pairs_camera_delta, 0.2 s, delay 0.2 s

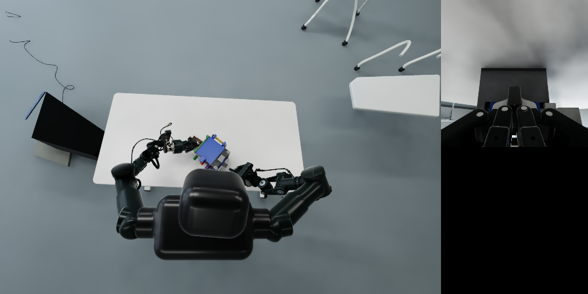R 61 131 1238, -55 -21 81, -63 74 -25, 3. L -112 -16 1253, 89 -11 44, 33 -51 -80, 0. Camera 1283, 1 -31 -95

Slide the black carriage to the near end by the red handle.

R: position x=+0 y=+0 z=+0 rotation rx=+0.0 ry=+0.0 rz=-0.1 grip=+1 | L: position x=+7 y=+6 z=+0 rotation rx=+0.0 ry=+0.0 rz=+0.1
